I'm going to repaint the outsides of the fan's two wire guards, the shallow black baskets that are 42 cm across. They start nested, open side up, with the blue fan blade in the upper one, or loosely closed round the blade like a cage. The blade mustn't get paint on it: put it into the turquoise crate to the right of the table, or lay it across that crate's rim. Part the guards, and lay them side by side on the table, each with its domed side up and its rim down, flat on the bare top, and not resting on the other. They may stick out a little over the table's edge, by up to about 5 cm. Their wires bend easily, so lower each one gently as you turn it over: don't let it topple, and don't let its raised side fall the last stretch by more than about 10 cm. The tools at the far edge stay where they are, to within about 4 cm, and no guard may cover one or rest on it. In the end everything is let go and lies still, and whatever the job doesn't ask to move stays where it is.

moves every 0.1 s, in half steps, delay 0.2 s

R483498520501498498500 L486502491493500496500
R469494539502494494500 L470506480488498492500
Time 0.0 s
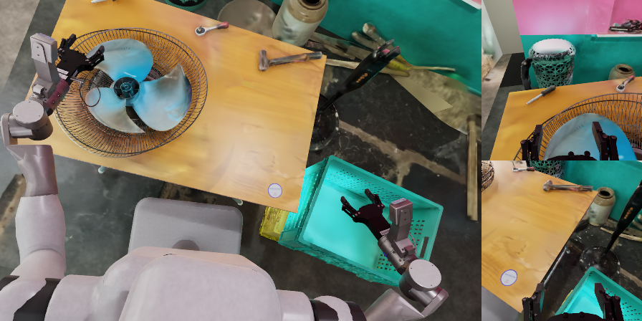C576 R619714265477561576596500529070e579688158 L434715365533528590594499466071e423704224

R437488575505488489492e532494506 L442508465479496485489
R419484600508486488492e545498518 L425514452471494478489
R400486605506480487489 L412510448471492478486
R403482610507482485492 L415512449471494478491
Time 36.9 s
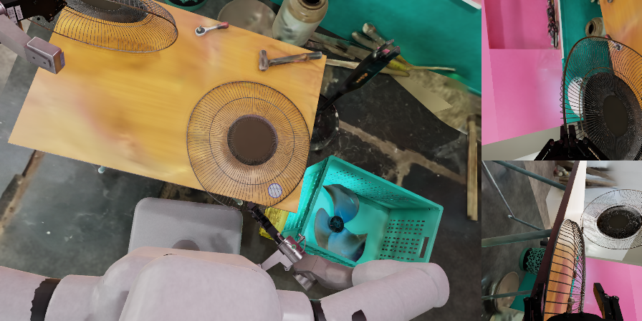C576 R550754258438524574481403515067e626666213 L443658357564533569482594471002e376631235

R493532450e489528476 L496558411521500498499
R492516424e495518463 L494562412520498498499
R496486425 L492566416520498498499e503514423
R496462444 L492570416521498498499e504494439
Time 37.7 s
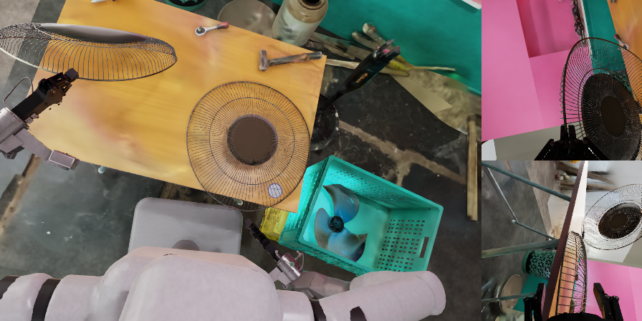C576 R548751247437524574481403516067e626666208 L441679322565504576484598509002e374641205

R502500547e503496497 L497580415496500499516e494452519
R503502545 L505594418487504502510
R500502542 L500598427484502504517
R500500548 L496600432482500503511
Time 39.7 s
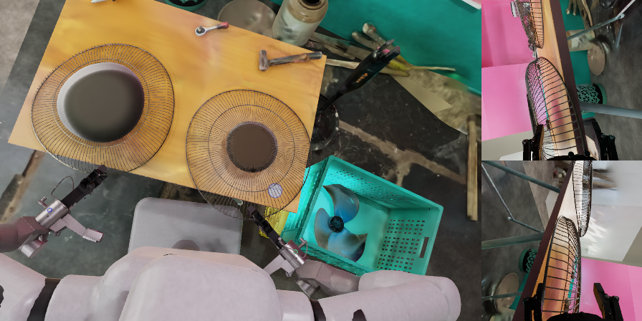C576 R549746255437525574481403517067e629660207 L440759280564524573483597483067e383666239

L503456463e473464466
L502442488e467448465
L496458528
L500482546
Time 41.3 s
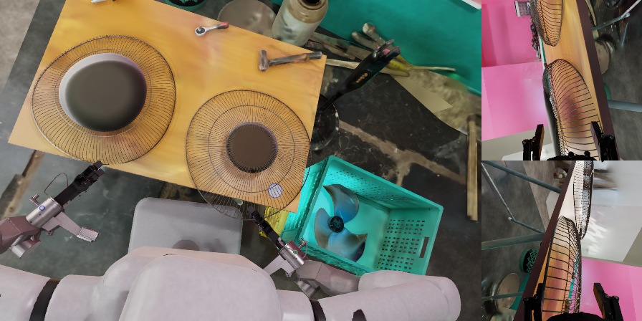C576 R549746255437525574481403517067e629660207 L440746282564524573483597483067e377656232

L501498496
L503500497
L503500497
L503500497
L501500496
hold
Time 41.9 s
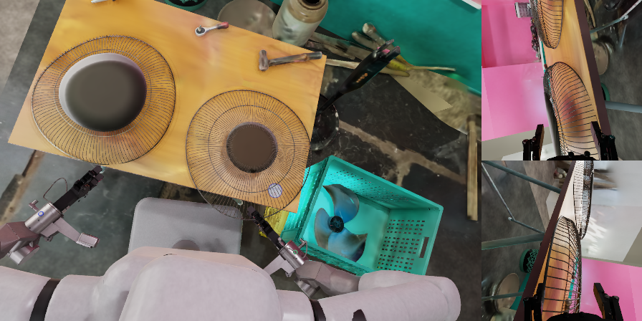C576 R549746255437525574481403517067e629660207 L440746281564524573483597483067e377655231

hold
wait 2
R501508511
R502514521
R501522523
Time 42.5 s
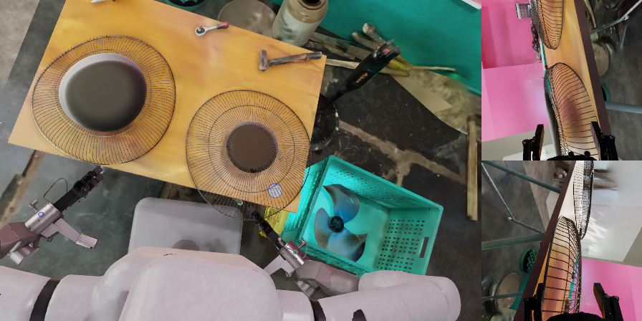C576 R549747255437525573481403517067e629661208 L440746281564524573483597483067e377655231

R501528523
R500534515
R500540506
R500542500
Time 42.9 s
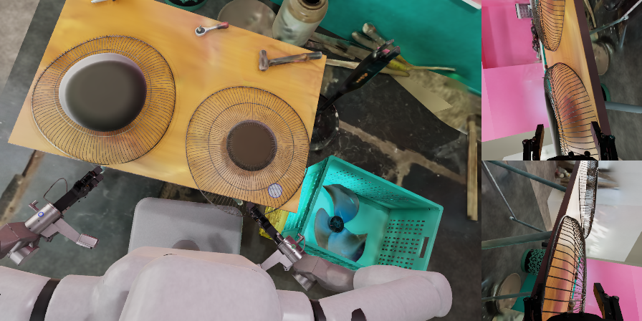C576 R549753259437525574481403516068e627665210 L440746281564524573483597483067e377655231

R500542500
R500526494
R500514487
R502508461
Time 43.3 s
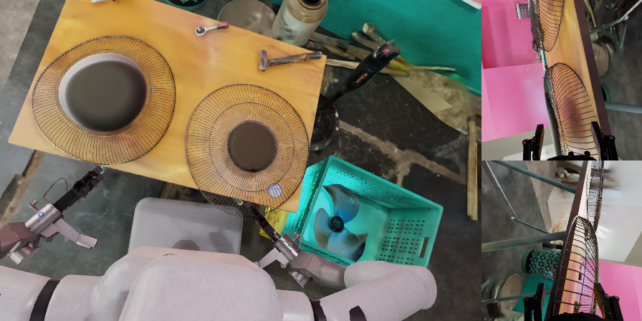C576 R549759259437524574482403516068e624671211 L440746281564524573483597483067e377655231

R501508435
R499506429e501502465
R498498439e503498463
R504472468
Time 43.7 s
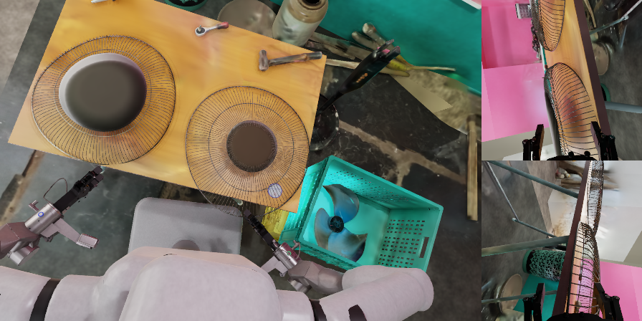C576 R548760249436524573481403516068e624671208 L440746281564524573483597483067e377655231

R504448487
R506442500
R506446502
R505468504
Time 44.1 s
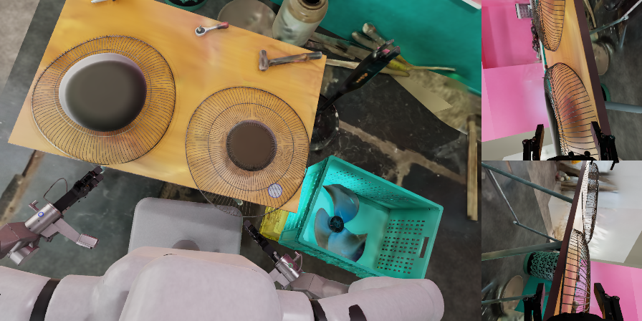C576 R548752244437525573481403517068e626667204 L440746281564524573483597483067e377655231

R505490504
R503500503
hold
hold
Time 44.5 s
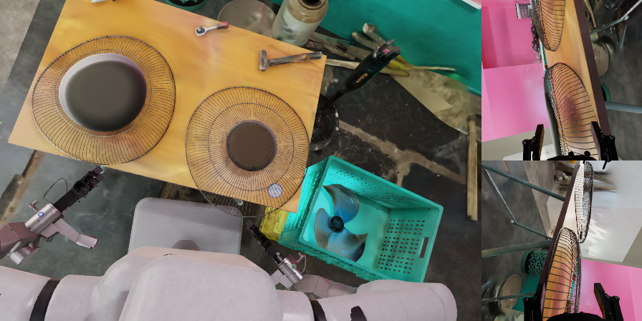C576 R548748245437525574481403517068e628662203 L440746281564524573483597483067e377655231

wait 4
R501494511
R499486523
R499486535
R500490542
R501494544
R502496542
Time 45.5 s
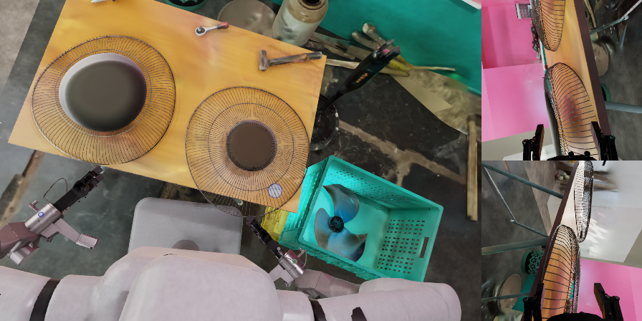C576 R548746250437526573481403517068e629660204 L440746281564524573483597483067e377655231

R501496544
R501498544
R501498544
R500498542
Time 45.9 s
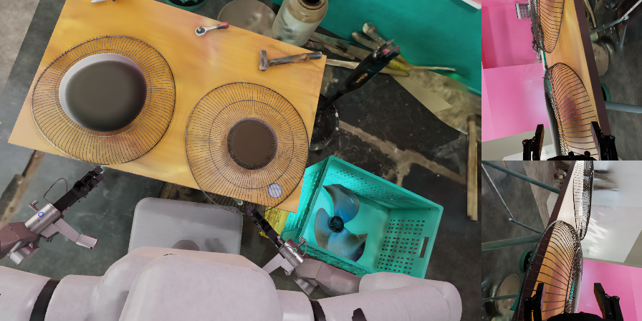C576 R548746258437525573481403517068e629660206 L440746281564524573483597483067e377655231

R501496525
R500496506
R499490468
R502482440
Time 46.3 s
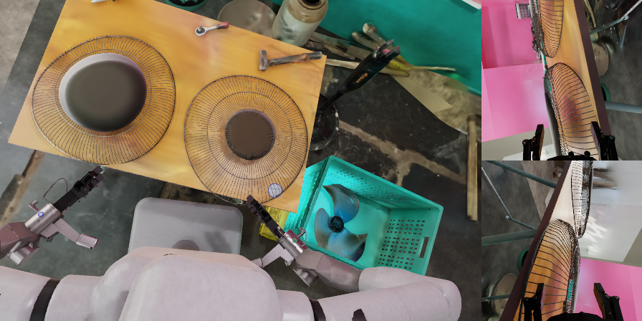C576 R548745263437525574481403517068e629659206 L440746281564524573483597483067e377655231

R500486431
R501488442
R500492466
R500498487e500498487
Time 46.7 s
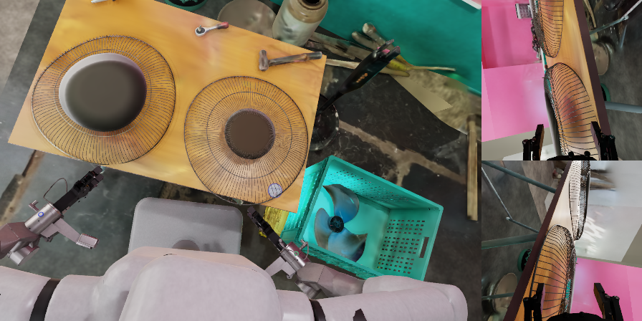C576 R548741252437525574481403516068e630657204 L440746281564524573483597483067e377655231

hold
hold
hold
hold
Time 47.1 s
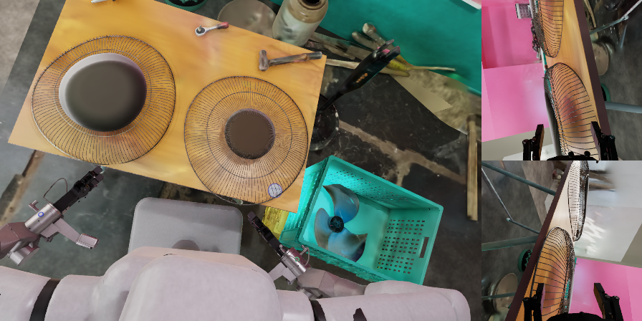C576 R548741250437525574481403516068e630656202 L440746281564524573483597483067e377655231

hold
hold
hold
hold
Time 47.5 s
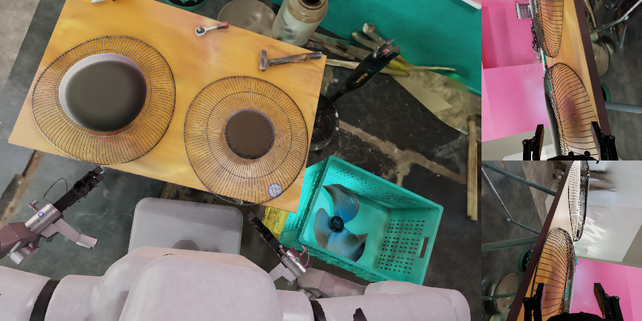C576 R548741250437525574481403517068e630656202 L440746281564524573483597483067e377655231

hold
hold
hold
hold
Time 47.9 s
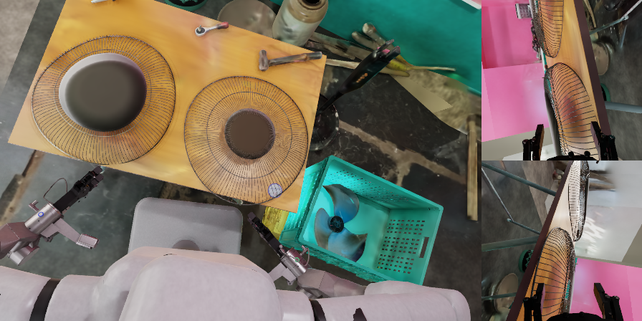C576 R548741250437525574481403517068e630656202 L440746281564524573483597483067e377655231

hold
hold
hold
hold
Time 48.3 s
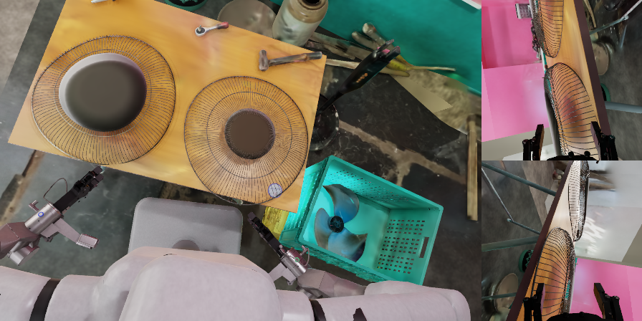C576 R548741250437525574481403517068e630656202 L440746281564524573483597483067e377655231

done
